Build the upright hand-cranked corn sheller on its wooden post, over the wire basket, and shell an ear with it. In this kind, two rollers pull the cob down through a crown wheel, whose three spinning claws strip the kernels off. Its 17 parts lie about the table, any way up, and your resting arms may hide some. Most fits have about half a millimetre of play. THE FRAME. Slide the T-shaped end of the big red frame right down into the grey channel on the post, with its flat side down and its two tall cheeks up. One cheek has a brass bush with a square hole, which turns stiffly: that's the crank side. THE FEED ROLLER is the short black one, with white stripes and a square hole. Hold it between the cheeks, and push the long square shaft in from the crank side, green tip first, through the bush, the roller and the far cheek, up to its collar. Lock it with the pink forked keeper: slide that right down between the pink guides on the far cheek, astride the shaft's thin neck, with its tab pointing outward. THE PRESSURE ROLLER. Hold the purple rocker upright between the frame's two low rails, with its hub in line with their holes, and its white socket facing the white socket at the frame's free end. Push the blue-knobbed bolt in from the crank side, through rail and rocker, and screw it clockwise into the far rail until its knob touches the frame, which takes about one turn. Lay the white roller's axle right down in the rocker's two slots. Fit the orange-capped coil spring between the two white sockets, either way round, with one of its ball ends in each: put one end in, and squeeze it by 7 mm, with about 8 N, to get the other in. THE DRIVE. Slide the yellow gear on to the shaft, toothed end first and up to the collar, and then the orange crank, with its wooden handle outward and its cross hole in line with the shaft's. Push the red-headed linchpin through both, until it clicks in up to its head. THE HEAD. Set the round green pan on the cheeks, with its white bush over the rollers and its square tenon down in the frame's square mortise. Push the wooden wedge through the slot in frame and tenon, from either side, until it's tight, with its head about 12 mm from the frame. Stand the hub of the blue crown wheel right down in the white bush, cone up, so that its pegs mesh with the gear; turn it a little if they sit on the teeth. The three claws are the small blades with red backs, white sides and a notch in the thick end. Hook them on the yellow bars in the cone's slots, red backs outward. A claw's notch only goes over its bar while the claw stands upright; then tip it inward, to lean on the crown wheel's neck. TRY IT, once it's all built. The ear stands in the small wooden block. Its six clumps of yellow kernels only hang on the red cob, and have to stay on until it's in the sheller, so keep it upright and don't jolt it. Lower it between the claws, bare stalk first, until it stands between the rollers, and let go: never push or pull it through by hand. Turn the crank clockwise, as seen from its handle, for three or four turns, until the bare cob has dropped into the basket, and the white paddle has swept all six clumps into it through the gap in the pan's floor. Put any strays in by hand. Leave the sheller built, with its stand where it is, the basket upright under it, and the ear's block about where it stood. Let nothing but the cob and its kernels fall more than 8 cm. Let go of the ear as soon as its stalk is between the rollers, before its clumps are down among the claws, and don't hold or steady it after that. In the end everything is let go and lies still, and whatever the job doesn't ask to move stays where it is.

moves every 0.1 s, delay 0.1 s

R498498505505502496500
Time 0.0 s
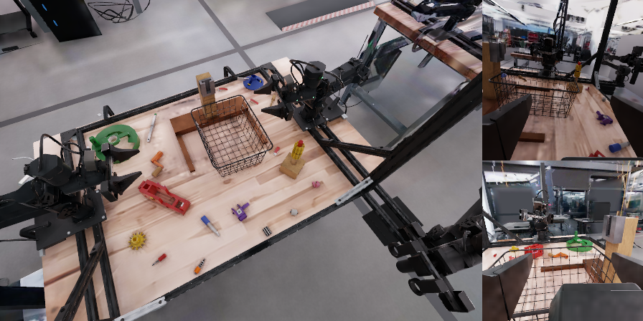C560 R514642394403499474474499597080 L428641333594498535534485407080

R495497511509504493500
R496496509508503495500
R496497509508503494500
R496497512509504491500
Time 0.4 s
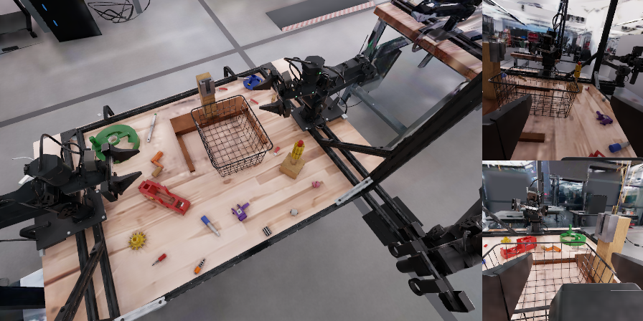C560 R513641397403508478478492597080 L428641333594498535534485407080

R496496514508504491500
R496498513508503491500
R496497513508503490500
R496497513508504490500
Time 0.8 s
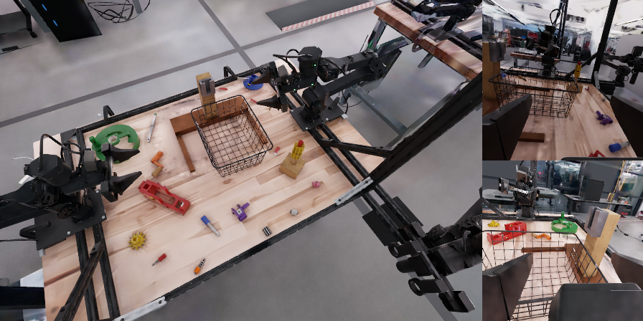C560 R512640402403520484480484597080 L428641333594498535534485407080

R497497514507504489500
R497498514506503488500
R497498515506503488500
R498498514505503488500
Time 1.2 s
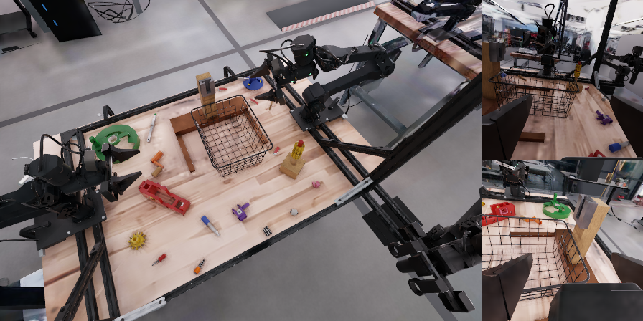C560 R510639408408538492482477596080 L428641333594498535534485407080

R499498514504503488500
R499497515503503488500
R500499510502502492500
R500498510501502492500
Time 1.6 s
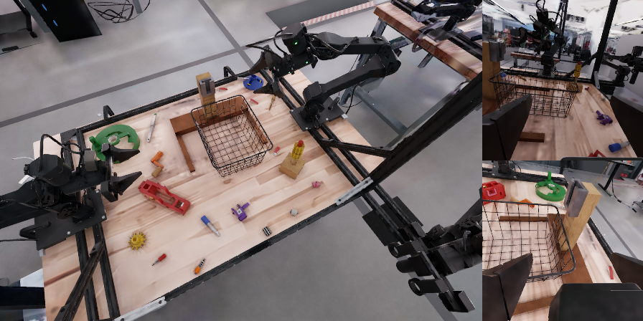C560 R510638413415553498482475595080 L428641333594498535534485407080

R500498512501502490500
R501497515500503489500
R501498510500502491500
R501497511499502491500
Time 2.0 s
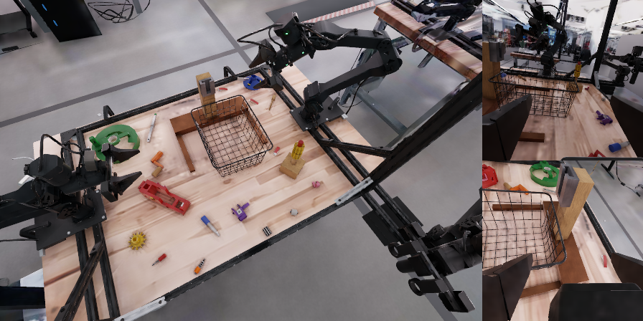C560 R510637418423564501482476595080 L428641333594498535534485407080

R501497512498502490500
R502497514498503490500
R501498511499502492500
R502498511498502493500
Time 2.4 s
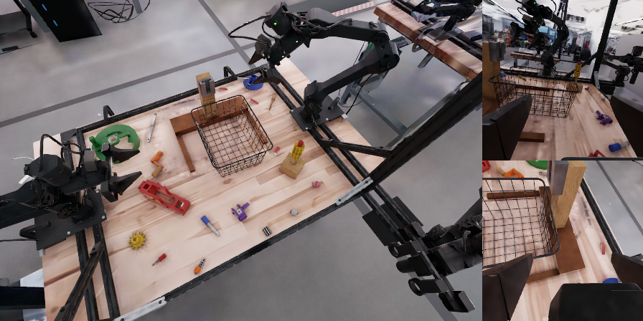C560 R510637423433574502482481597080 L428641333594498535534485407080

R502498509497502493500
R502497509497502493500
R501498507497501494500
R502498508498502495500
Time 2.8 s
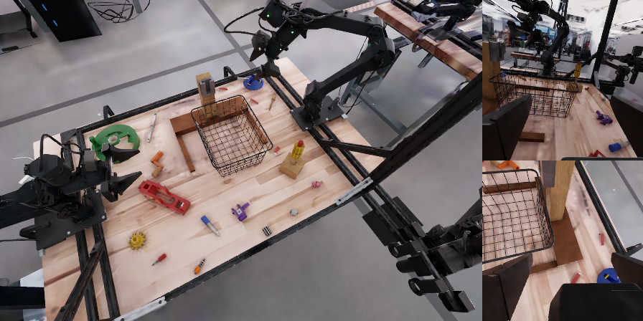C560 R510636427440580501483487598080 L428641333594498535534485407080

R501498507498501496500
R501498505499501497500
R501499504499501497500
R501498504498501497500
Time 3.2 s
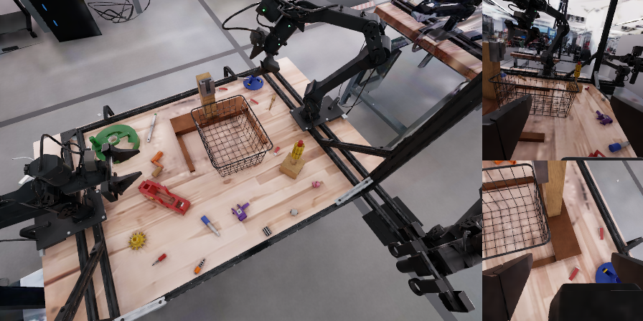C560 R511635429445583500484490598080 L428641333594498535534485407080

R502498505498501497500
R501499504498501497500
R501499504498501498500
R501498504498501498500
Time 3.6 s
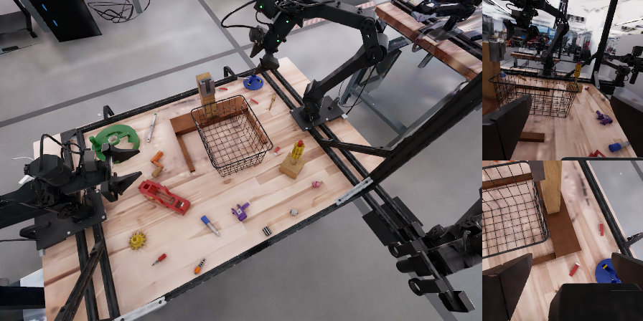C560 R511634431448585498486493599080 L428641333594498535534485407080

R501498504498501497500
R501499504498501497500
R501499504498501498500
R501498505498501498500
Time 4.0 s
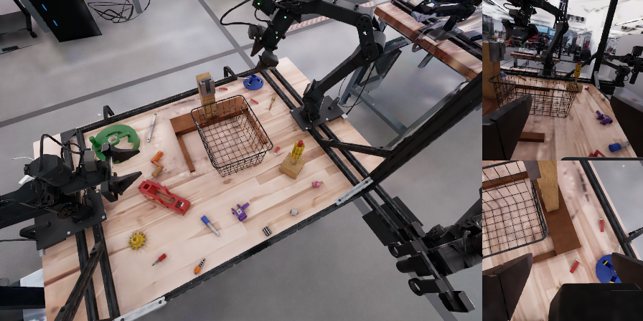C560 R511634432451587497487497599080 L428641333594498535534485407080

R501498505498501497500
R502499504498501498500
R501499501
hold
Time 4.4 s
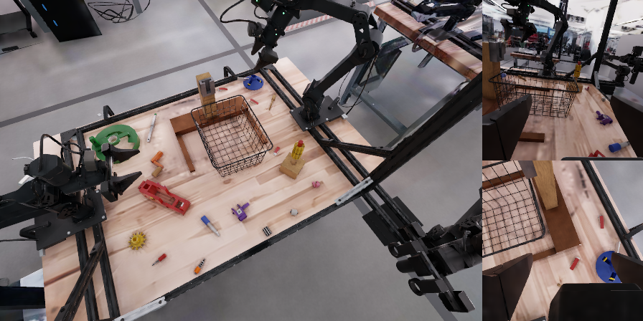C560 R512633434453588495489500599080 L428641333594498535534485407080

hold
hold
hold
L497500507500497506500
L494498515501493511500
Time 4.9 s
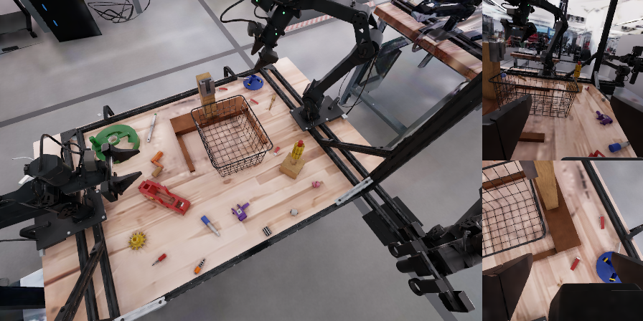C560 R512633434453588494488500599080 L428641333594499535535485407080

L491497520501491515500
L490497522500491517500
L488497523499491518500
L487497522498491518500
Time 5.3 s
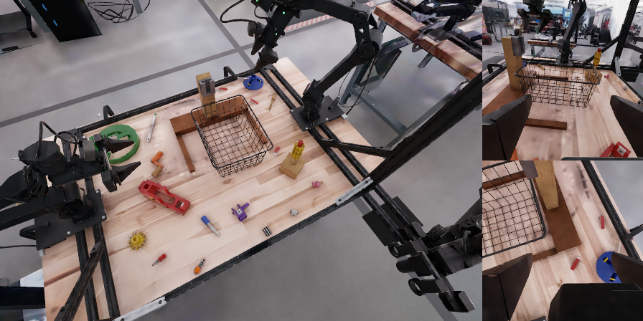C560 R512633434453588494488500599080 L425639340588514545546492412080

L485497522497491518500
L484496522495492518500
L482496522494492518500
L482496522493492517500
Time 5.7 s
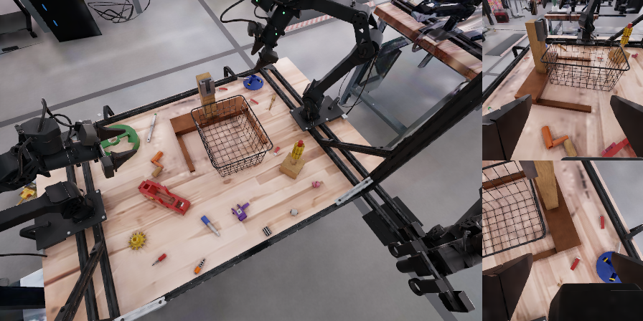C560 R512633434453588494488500599080 L418637350574540555558503419080

L480496521491492516500
L478495521490492516500
L476494519489493515500
L476494519488494514500
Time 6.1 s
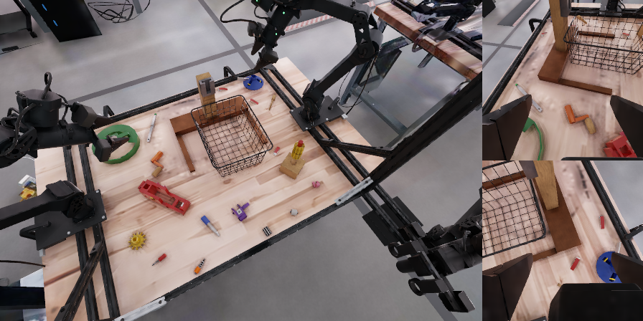C560 R512633434453588494488500599080 L409635358556561556566507425080

L476496517487494512500
L479496514488495509500
L482497511490496507500
L491497506495498504500
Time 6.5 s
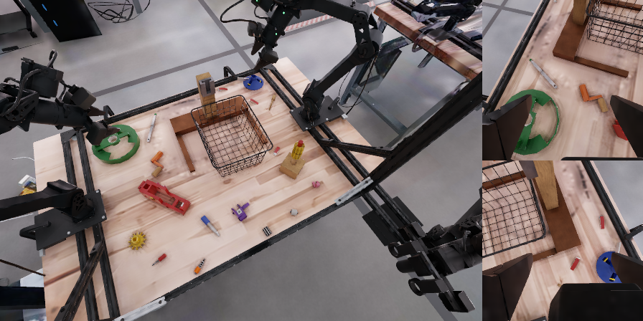C560 R512633434453588494488500599080 L401635364542578547571505429080

L493500504495498503500
L491500504495498502500
L490498505495498502500
L493498504496499502500
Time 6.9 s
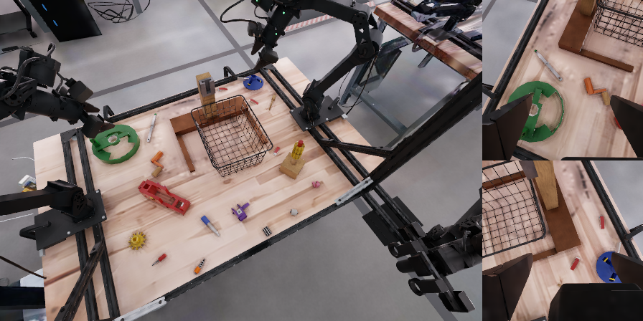C560 R512633434453588494488500599080 L397633366536583542573503432080

L494500503496499502500
L495500502497499501500
L496500502497499501500
L496500502497499501500
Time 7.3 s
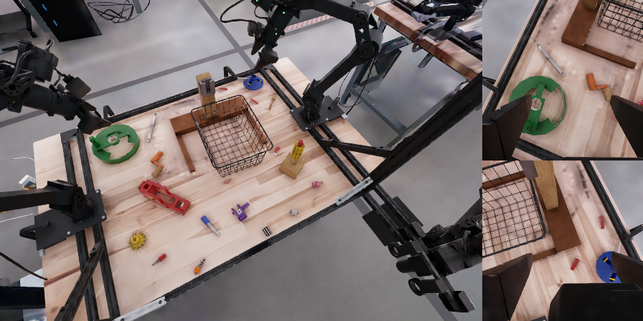C560 R512633434453588494488500599080 L394633367534586538574501433080

L496500502497499501500
L496500502
hold
hold
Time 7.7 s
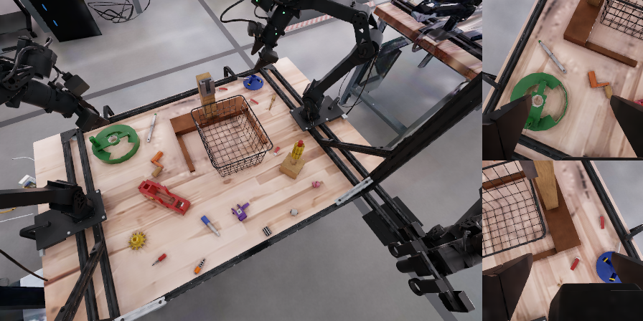C560 R512633434453588494488500599080 L393632368532587536575500434080

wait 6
R500500499
R499501495500499499500
R497501489500497499500
R496501483500496499500
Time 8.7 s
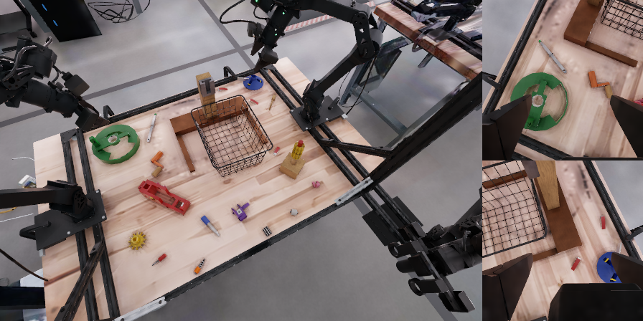C560 R511633433454589494487500599080 L393632368532587536575500434080

R496502477499495498500
R495502472499493498500
R496502467500492498500
R498501463500491498500
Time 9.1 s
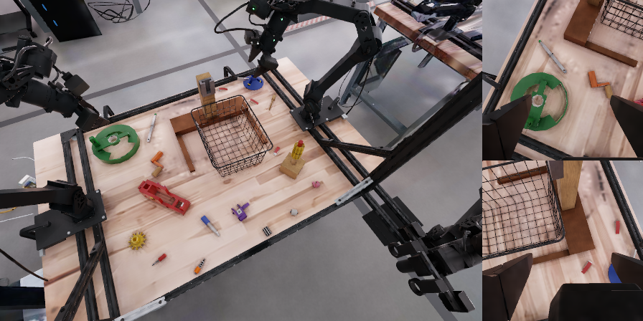C560 R510634423457590490478501598080 L393632368532587536575500434080

R500502459500491498500
R503502458500491498500
R507502455500490498500
R510501454500489499500
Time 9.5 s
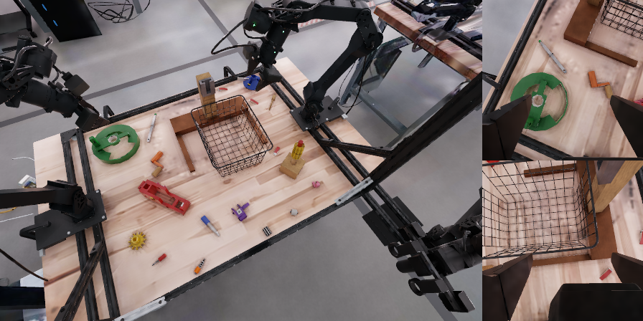C560 R510635406461591485466501594080 L393632368532587536575500434080

R513501454501489499500
R518501454501489499500
R521500455500489500500
R524500457500489500500
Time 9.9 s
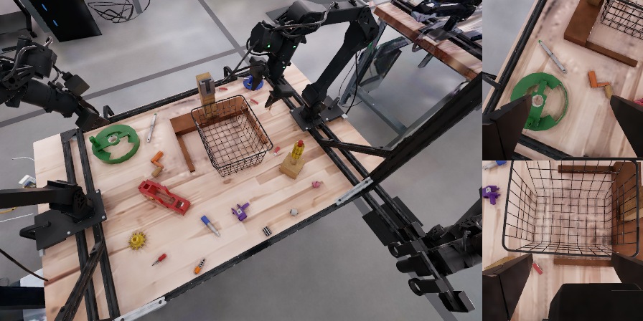C560 R517635388465592480451500587080 L393632368532587536575500434080

R527499460500489501500
R529499463500490501500
R531499466499490501500
R532499469498490501500
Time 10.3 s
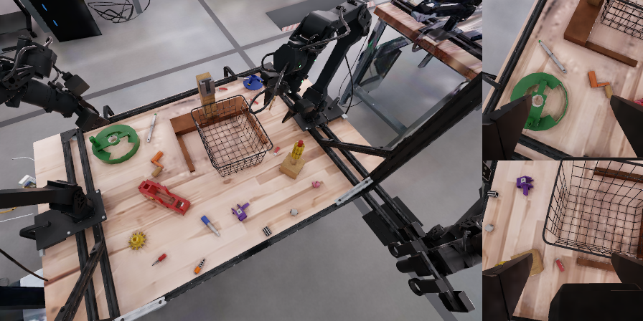C560 R528635372467591475438499579080 L393632368532587536575500434080

R532499473498491502500
R531498477498491502500
R529498481499492501500
R526498485499493501500
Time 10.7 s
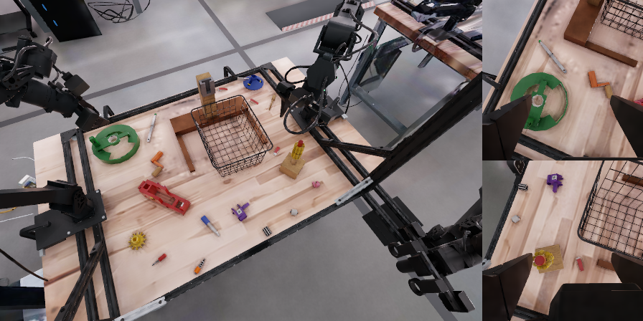C560 R541634362468590469428499570080 L393632368532587536575500434080

R523499488498494501500
R519499491498495500500
R514500494499497500500
R508499496
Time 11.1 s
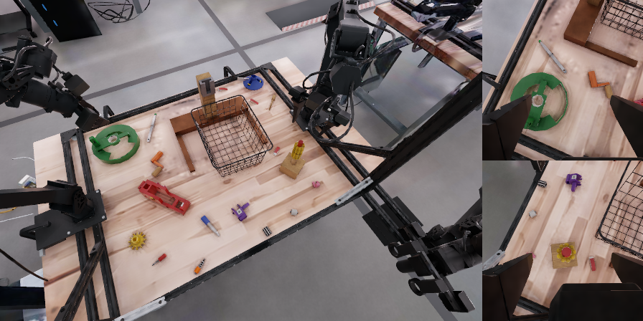C560 R549634357470589465423499564080 L393632368532587536575500434080

R503500499
hold
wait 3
L511499489498503500500
L521497478497506501500
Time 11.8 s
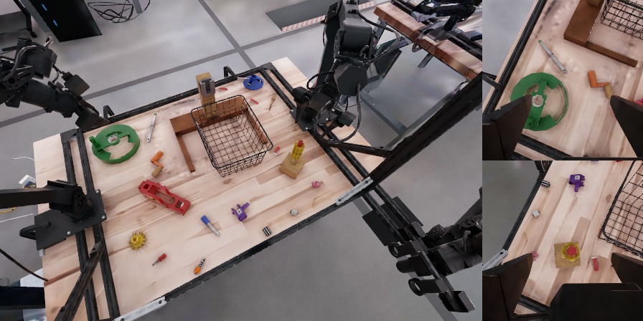C560 R551633357470589465423499563080 L393632367532588536574500433080

L524496472498508501500
L520496470499508501500
L518497468498508501500
L518497467498508501500
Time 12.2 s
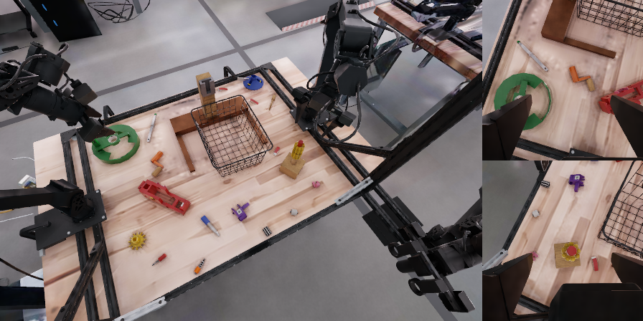C560 R551633357470589465423499564080 L402631357535589529566499425080

L514497466499509502500
L511496464499509501500
L509496465499509501500
L508496464499510501500
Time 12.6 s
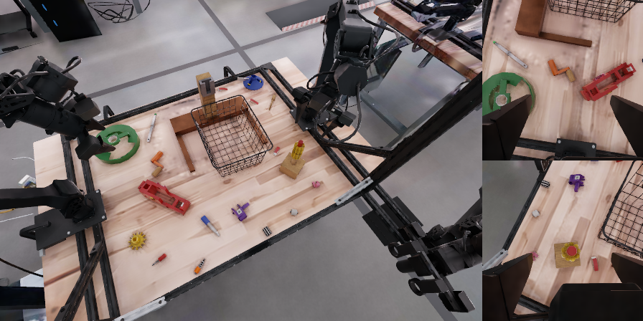C560 R551633357470589465423499563080 L408630343536590523556499417080

L506497464500511501500
L505497465500511501500
L514500469501511500500
L522502472501510500500
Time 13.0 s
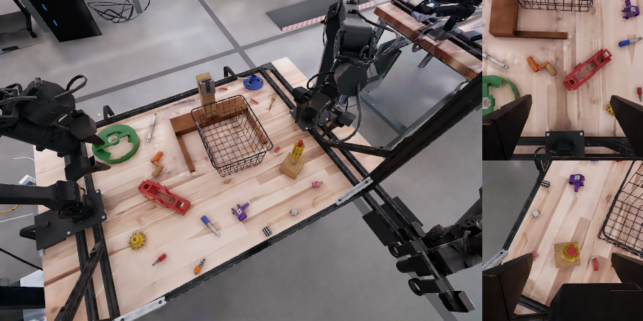C560 R551633357470589465423499563080 L411628329538591517543499410080

L526503475500510499500
L524503473500509499500
L522504471501509499500
L521504470501509499500
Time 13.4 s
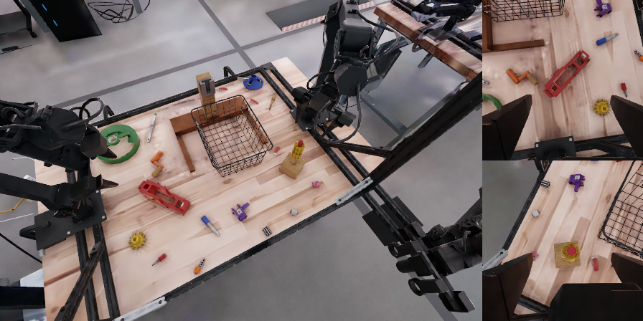C560 R551633357470589465423499563080 L420629318541590512529500404080

L518504470500508498500
L515504467500508498500
L512504468500507498500
L508503479500505499500
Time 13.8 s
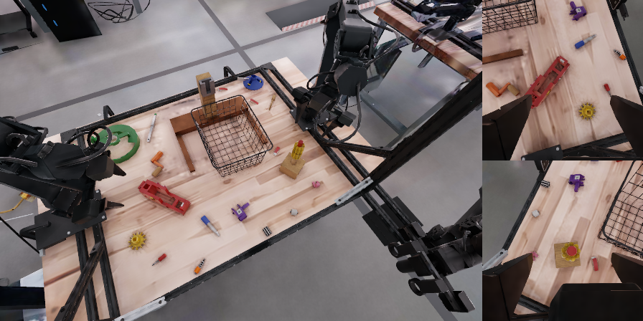C560 R551633357470589465423499563080 L426631307544589508519500402080

L505503483500504499500
L504502483499503499500
L503503483499503500500
L502502488500502500500
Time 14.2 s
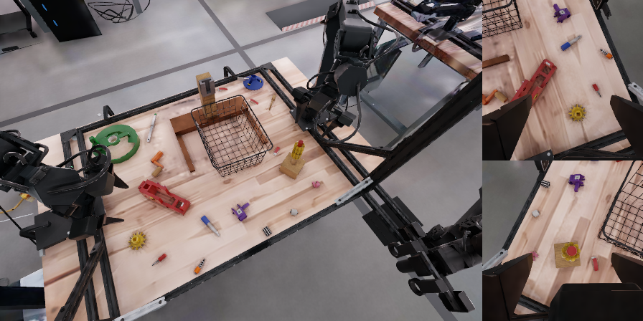C560 R551633357470589465423499563080 L429632298546589505512499401080

L502501489500502499500
L501501491
L501501493500501500500
L501501494
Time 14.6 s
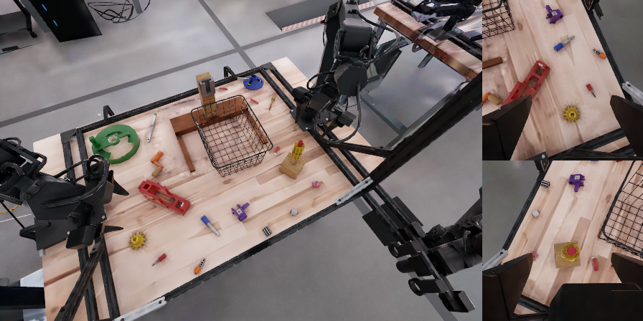C560 R551633357470589465423499563080 L430632294547588504510499400080

L502501495500501500500
L501501495
L501500496500501499500
L501501496
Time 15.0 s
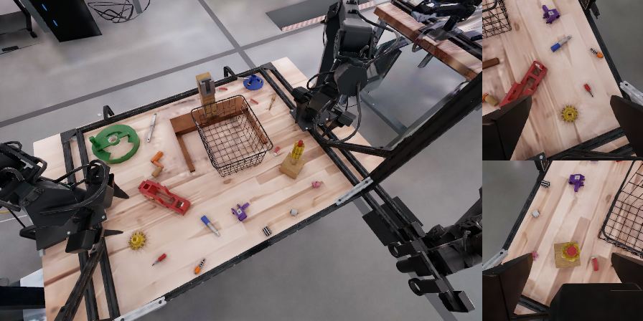C560 R551633357470589465423499563080 L430632292547588503508499400080

hold
hold
hold
hold
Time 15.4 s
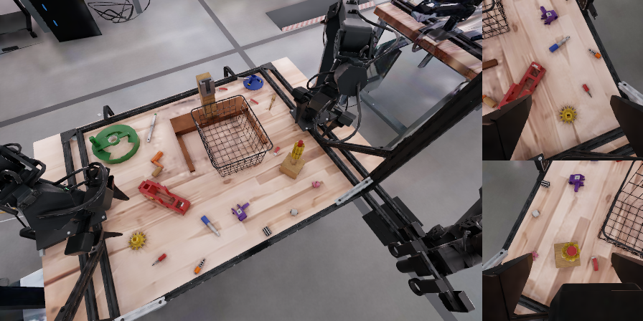C560 R551633357470589465423499563080 L430633291548588503508499400080

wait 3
L501509511502504503486
L502520523505507507486
L503524528507509509491
L501523527505509508500
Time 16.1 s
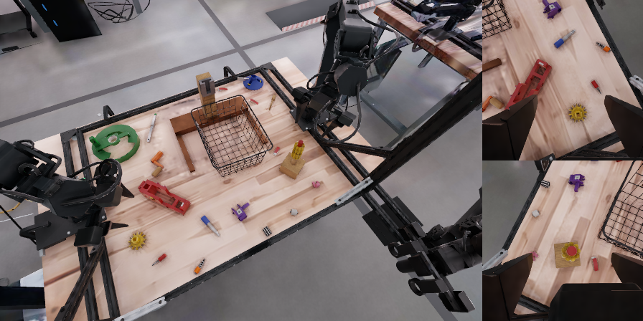C560 R551633357470589465423499563080 L431638297542590504502503400068

L499524528504509508500
L498524528504510508500
L499515518502507505500
L496516517501507504500
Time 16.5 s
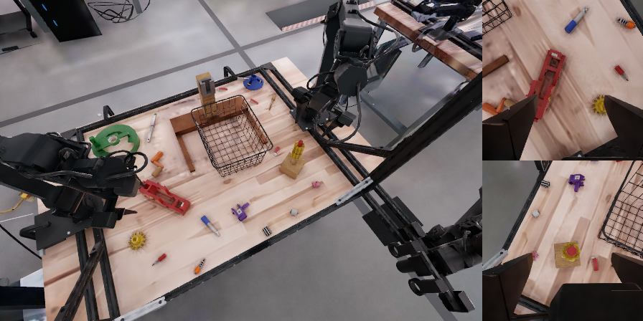C560 R551633357470589465423499563080 L431646307534594504491508401067

L494520522500508505500
L492524527500510506500
L495515518500507504500
L492515516499507503500
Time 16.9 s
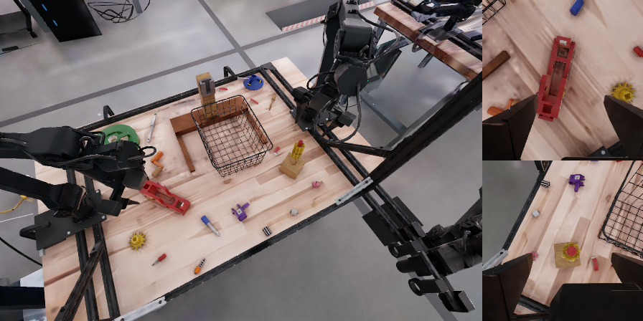C560 R551633357470589465423499563080 L428654316527596501478507403067

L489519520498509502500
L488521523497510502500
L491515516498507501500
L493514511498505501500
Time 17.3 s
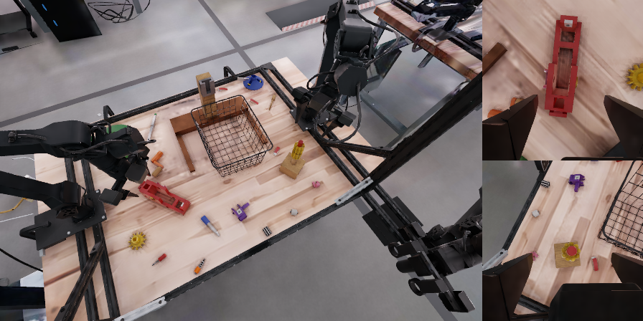C560 R551633357470589465423499563080 L424661324524597495467503405067

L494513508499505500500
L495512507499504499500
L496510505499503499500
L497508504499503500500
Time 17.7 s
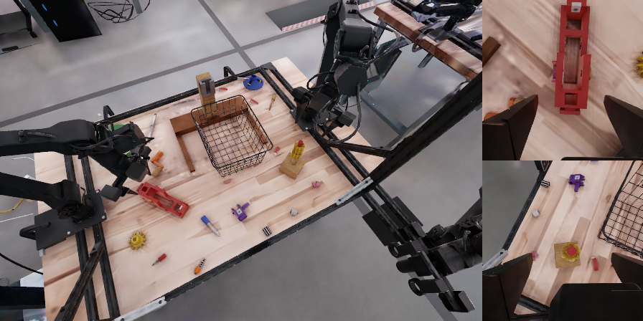C560 R551633357470589465423499563080 L422666327523597492462502407067

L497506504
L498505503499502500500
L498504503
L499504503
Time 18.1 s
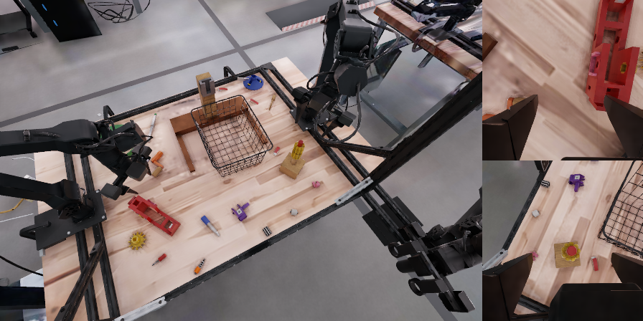C560 R551633357470589465423499563080 L421668328523597491460500408067

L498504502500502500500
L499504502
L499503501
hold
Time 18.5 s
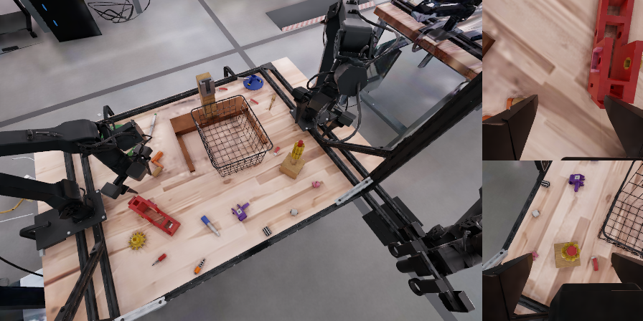C560 R551633357470589465423499563080 L420670329523597490458500409067

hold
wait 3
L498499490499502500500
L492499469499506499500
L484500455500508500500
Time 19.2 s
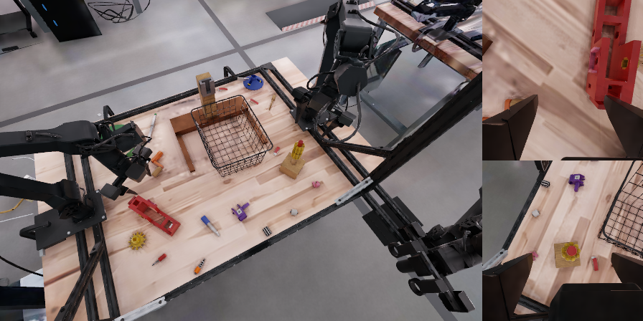C560 R551633357470589465423499563080 L419670326523597489456500410067

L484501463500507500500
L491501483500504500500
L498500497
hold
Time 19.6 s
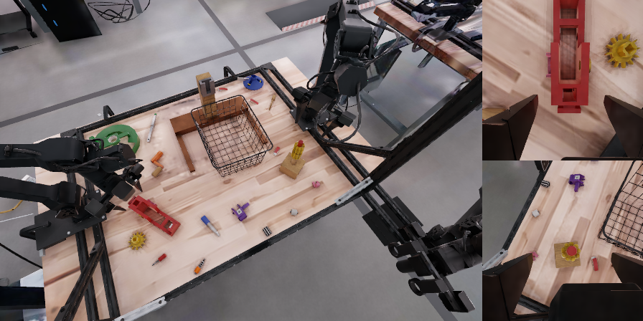C560 R551633357470589465423499563080 L415670315522597487449500414067

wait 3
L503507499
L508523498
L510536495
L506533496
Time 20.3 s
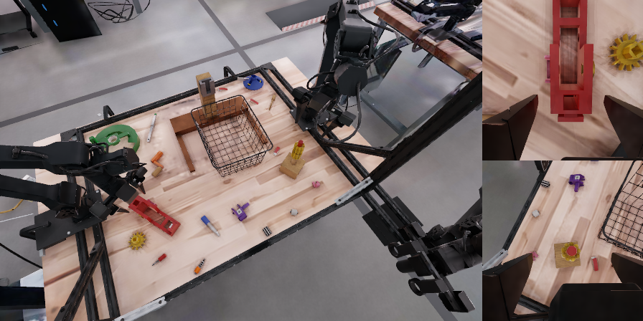C560 R551633357470589465423499563080 L417676314522597487449500414067

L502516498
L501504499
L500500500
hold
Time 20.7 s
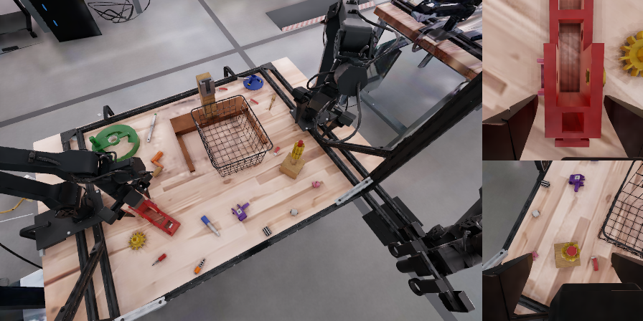C560 R551633357470589465423499563080 L418682314522597487449500414067

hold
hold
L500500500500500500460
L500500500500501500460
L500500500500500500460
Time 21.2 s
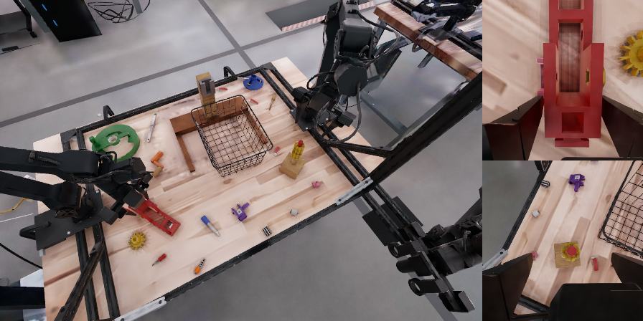C560 R551633357470589465423499563080 L418682314522597487449500414052

L501499500500500500460
L500500500500500500460
L500500500500500500460
hold
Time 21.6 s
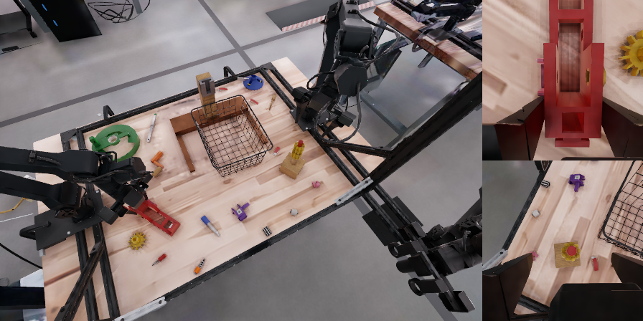C560 R551633357470589465423499563080 L418682314522597487449500414048

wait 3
L503485500500500499490
L506469501499499498490
L520469502498496495490
L530478503498494492490
L535483503498493491490
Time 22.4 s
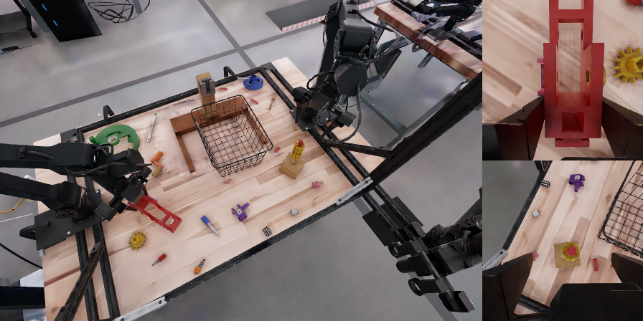C560 R551633357470589465423499563080 L420674314524596486450500413048

L535483503497493491490
L535483503496494491490
L535483503496494491490
L536482504496494491490
